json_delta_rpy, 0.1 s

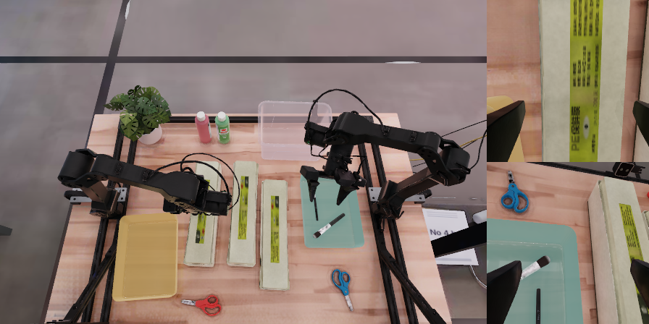R -18 -221 181, -71 20 -67, 5 97 24, 79. L -21 150 113, 18 -1 -98, -5 -100 0, 79. Camera -301 16 1025, 43 0 -90, 0 -100 0

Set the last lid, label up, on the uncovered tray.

{"right": {"grip": 1.00}, "left": {"position": {"x": 1.6, "y": 15.1, "z": 11.0}, "grip": 1.00}}
